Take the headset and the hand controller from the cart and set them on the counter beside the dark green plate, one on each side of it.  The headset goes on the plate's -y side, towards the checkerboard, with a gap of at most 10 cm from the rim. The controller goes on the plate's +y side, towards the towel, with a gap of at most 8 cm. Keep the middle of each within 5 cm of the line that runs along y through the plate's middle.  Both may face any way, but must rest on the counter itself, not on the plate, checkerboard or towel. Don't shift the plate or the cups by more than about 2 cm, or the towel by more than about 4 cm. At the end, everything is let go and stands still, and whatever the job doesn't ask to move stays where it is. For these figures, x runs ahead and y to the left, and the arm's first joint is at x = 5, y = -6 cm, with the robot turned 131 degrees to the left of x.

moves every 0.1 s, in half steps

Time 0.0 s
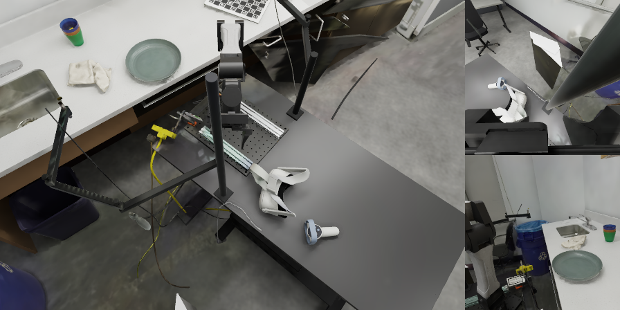C563 R501743379499566425400498499074

R510506502502494501460
R521512502504490502460
R545530505507476503465
R567546510510464506487
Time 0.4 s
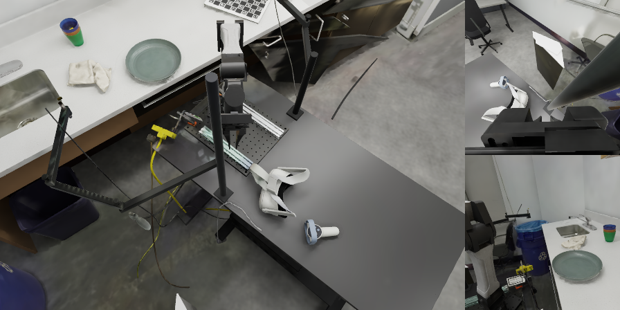C563 R505743379503566425400497494023

R590572513516450509507
R603592518521440511500
R610602517523434512500
R611604513523432512500
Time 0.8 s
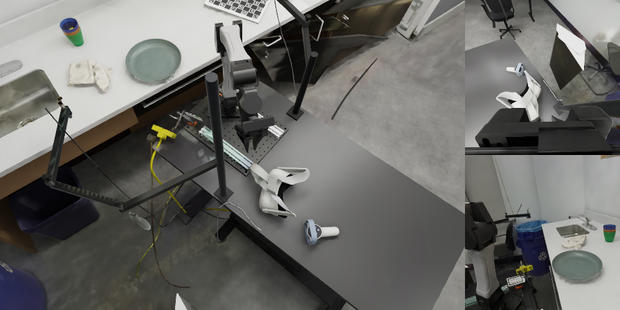C563 R521752382521571433407494465024

R611612508523432512500
R611622508525430512500
R609626512525430512500
R609624514523430512500
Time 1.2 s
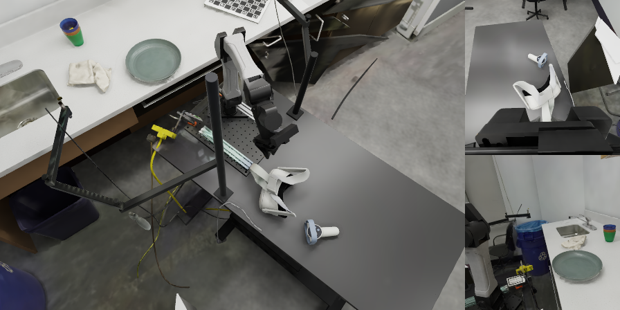C563 R539765383537578450424494435024

R605620517520430508500
R600618519519432508500
R584606521517440507500
R573598521515448506500
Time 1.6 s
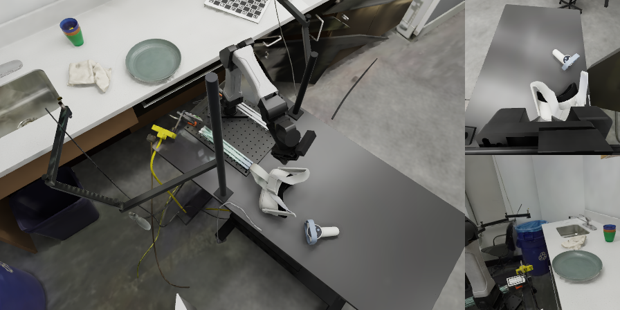C563 R554778385548582469449497414024

R550580520513462505500
R536566517509470504500
R518550514507482503500
R508542512507488505500
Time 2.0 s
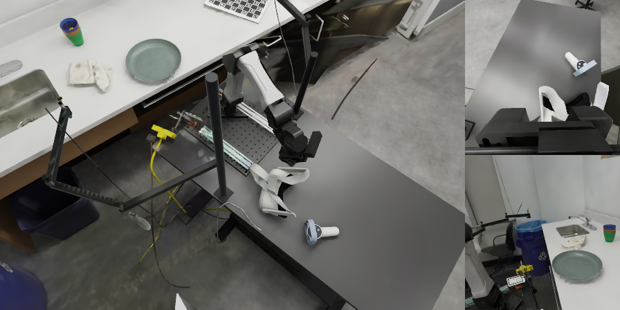C563 R560782386551582475460498409024

R502542512510492506500
R498544514510494506500
R498544514512494507500
R498542514513494505500
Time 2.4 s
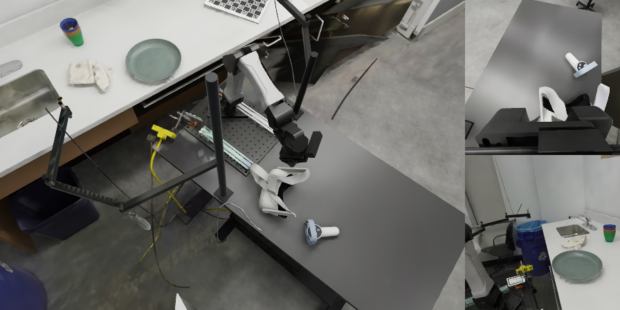C563 R560783386551583476461498408024

R498540514511496505500
R497528514509498504500
R496512509
hold
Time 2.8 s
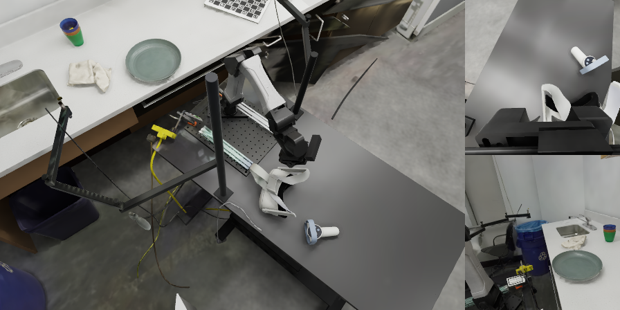C563 R560788387550585481462501407024

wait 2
R502502501
R504508502500498500500
R508520501500494500500
R513532499500492500500
R522546494500492500500
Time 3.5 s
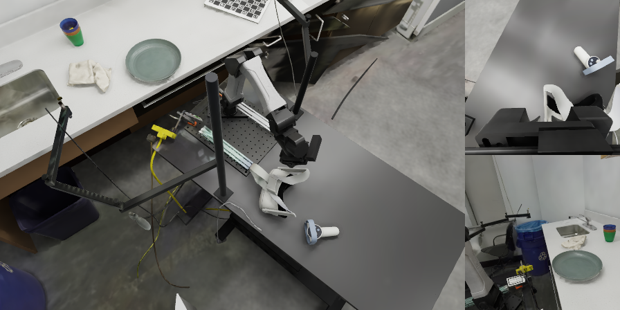C563 R561791388550585483465502406024

R528552490
R529548486496498498489
R531542482494500498489
R527532481494502498495
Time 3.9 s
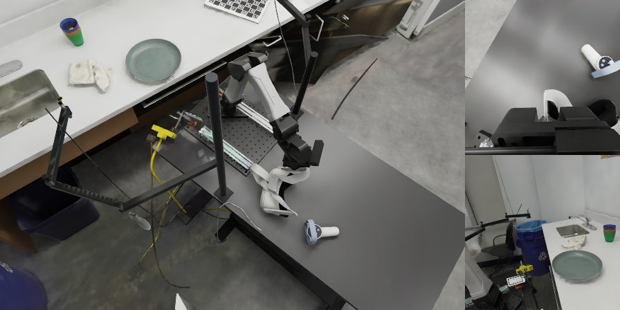C563 R565798387550585485468502405011

R524530484
R516526487
R510518487498506499500
R505510489498506499500
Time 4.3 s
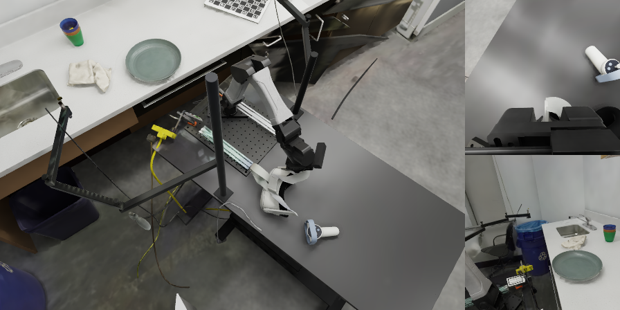C563 R568802387551585485470501405012

R502506490498506499500
R500506494498506499500
R500506494500506500500
R498506495500506500500
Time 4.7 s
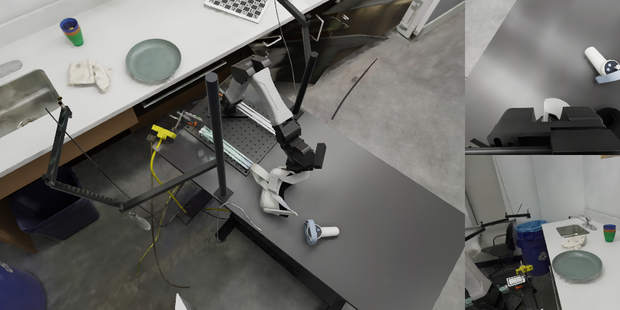C563 R568802386551584485470501405012

R498504495500506500500
R498504495500506500500
R497504497
R497504497
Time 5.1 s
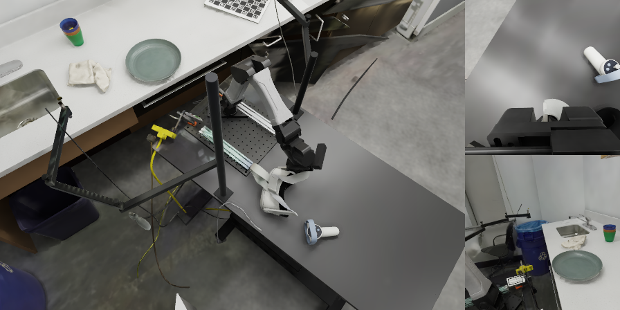C563 R568802386552584484468501405012

R497502497
R497502497
hold
hold
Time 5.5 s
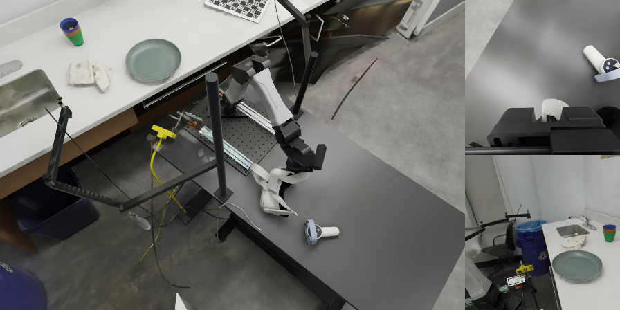C563 R568803386551584484467501406012

hold
R500498500499500502488
R500498500499500502488
hold
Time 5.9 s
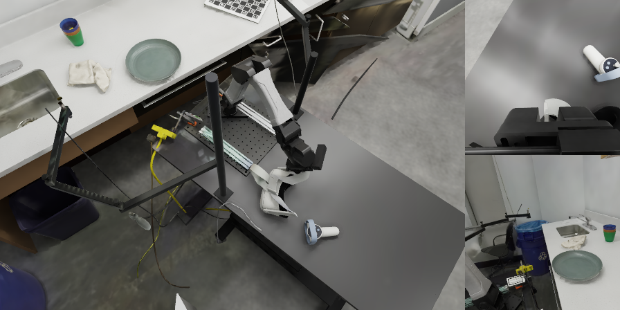C563 R568803386551585483467501406005

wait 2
R500492500
R500488500
R498476499
R497462501
R497442503
R495426507
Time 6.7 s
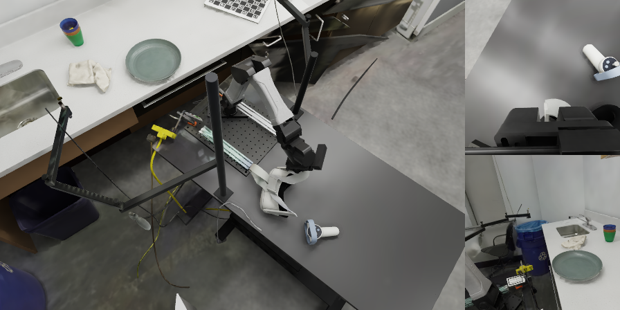C563 R567801386549586484467502406005

R494412509
R491400511495498496496
R492402510492498493496
R492404510490498492496
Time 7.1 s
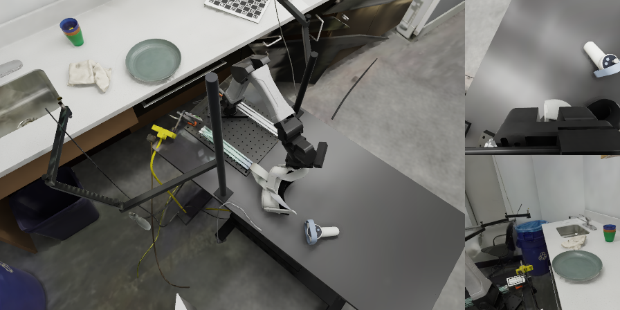C563 R566797388546588488466505406005

R498412506489498491496
R504420500487498490496
R509426495486498488495
R507426492486498488495
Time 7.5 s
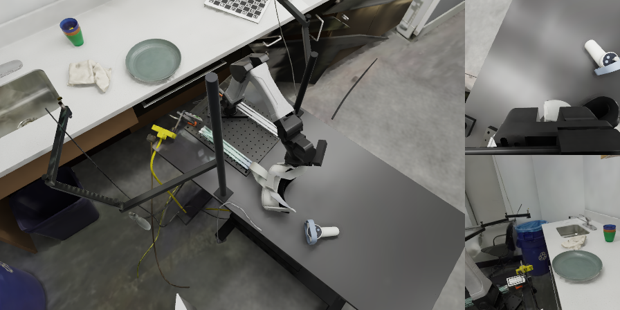C563 R565796390546588489466506406005

R507426492486498488495
R507426492484498487495
R510432491484498487495
R512444487486498488494
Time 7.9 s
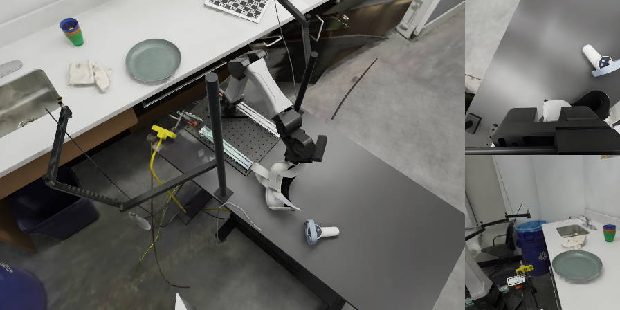C563 R565790391549586487467505406008

R510464485488498493493
R505486487493498497493
R500502494
R500506496
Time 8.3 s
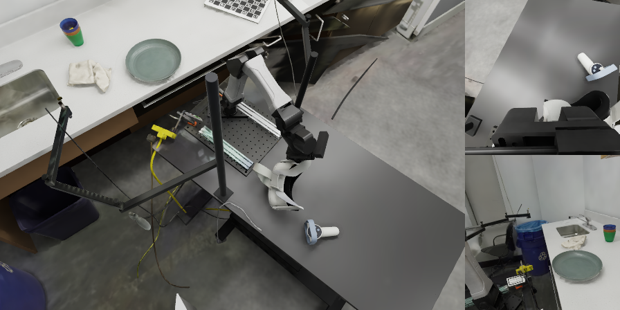C563 R566786389551585484467503406008

R500506496
R500506496
R500506496
R500506496
R501506498
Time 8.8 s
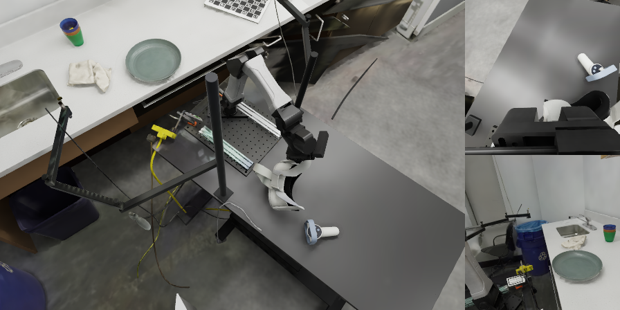C563 R566786389551585484468502405008

R501506498
R501506498
R501506498
R501506498
R501506498
R501506498
R501506498
R498506499
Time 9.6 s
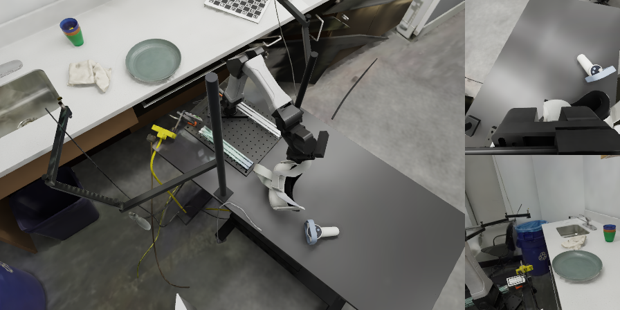C563 R567786389552584484468501405008

R497506501
R497506501
R497506501
R497504501
R497504501
R489500511501506503493
R479494520500510504493
R460480540501520509493
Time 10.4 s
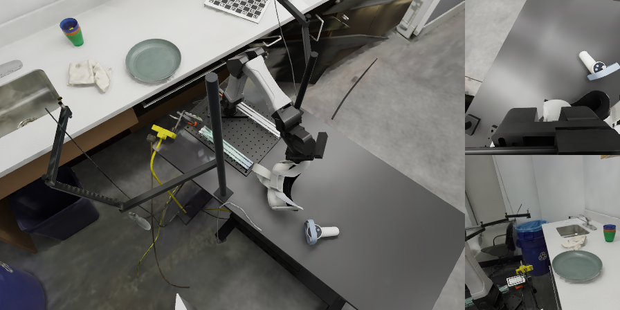C563 R565788390550586485467503406008

R443458555498528510493
R419430577494538510493
R399418595493544512493
R379422611498550514493
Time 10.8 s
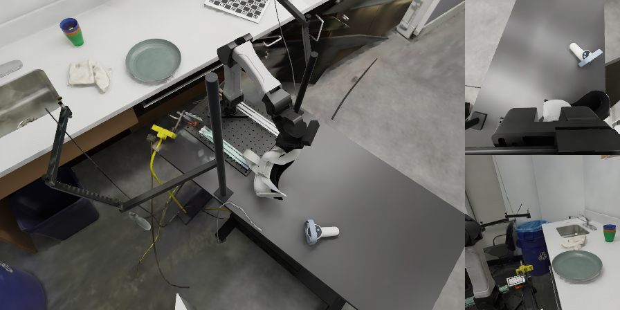C563 R555779399545585473453497412008

R365436615504552517493
R350452614510556519493
R342462613514556519493
R329472603514562519493
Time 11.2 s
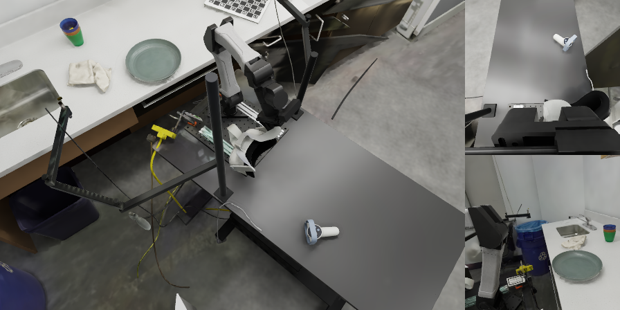C563 R536768413537584461434494425008

R324480599517566518493
R331490591517570516493
R344498586518568514493
R366506579520566510493
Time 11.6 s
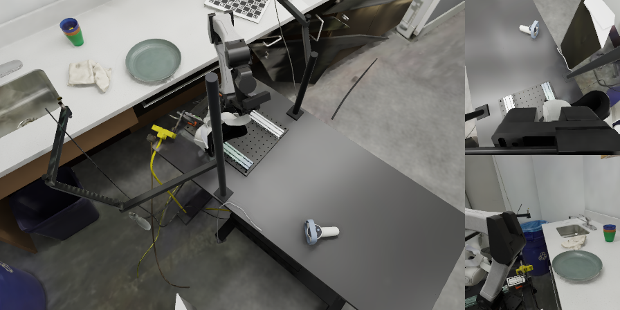C563 R511763422518585450411493455008

R383508575519562508493
R400508571517558507493
R411506570516554504493
R423504568514552502493
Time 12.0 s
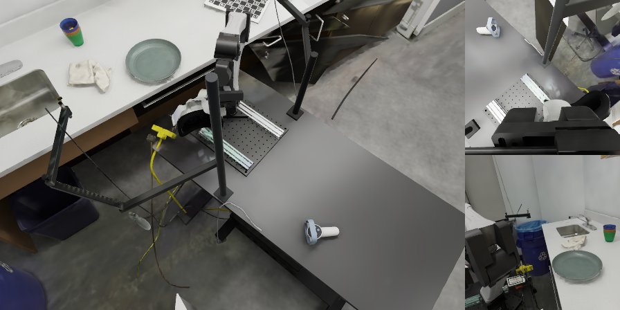C563 R492762429496586448401491492008

R428502566513552499493
R435498564510552497493
R442492563508550497493
R446488564506550496493
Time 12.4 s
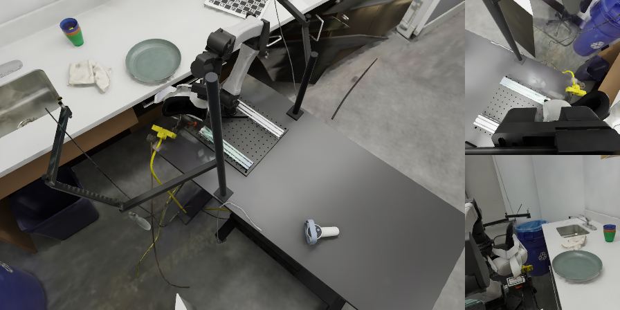C563 R479763437479587455404490527008

R448484563506550496493
R448480565506550496493
R449478566504550495493
R449480568504550495493
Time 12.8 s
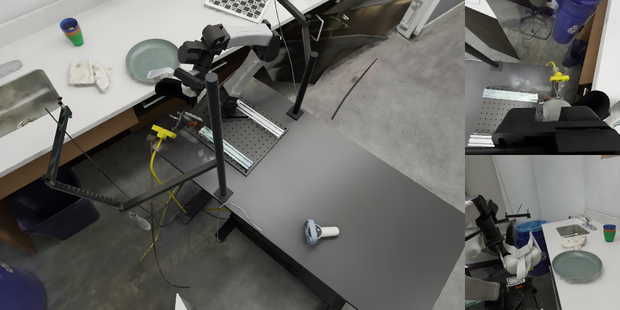C563 R468761448464587465419490558008

R451480573504550495493
R451480577502550494493
R451478584502552496493
R448478591501554498493
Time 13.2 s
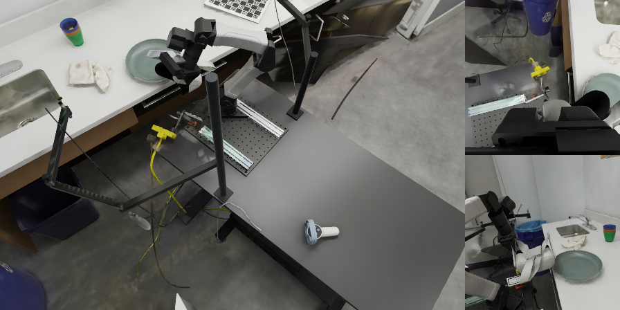C563 R458760461458588479442492581008

R446480597501554498493
R440482610500554500493
R434482620501554503493
R432482634502554505493
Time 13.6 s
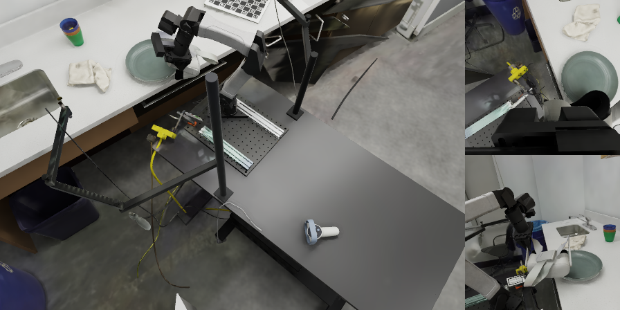C563 R450760480457590493472495596008

R434482641501554507493
R438482652503556508493
R441482655504558506493
R446482655504560506493
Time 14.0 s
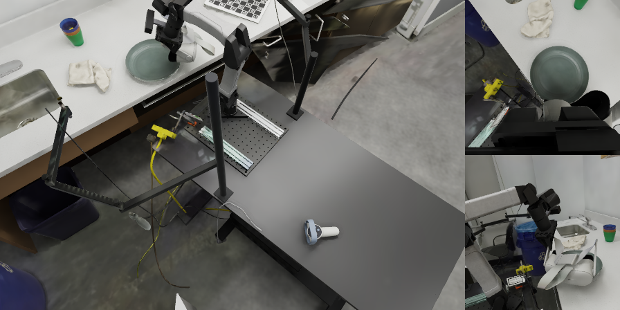C563 R442761503457590505502495600008

R452480655505564504493
R461482655507568503493
R468482653508572501493
R475488647508574501493
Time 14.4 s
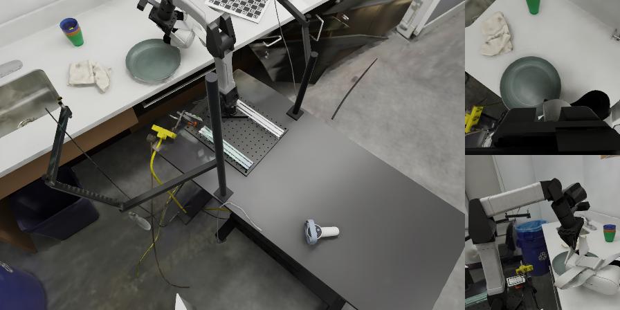C563 R434760528459589519532494594008

R481492643506574500493
R487502637506574500493
R492508631504576500493
R498518616503572499493
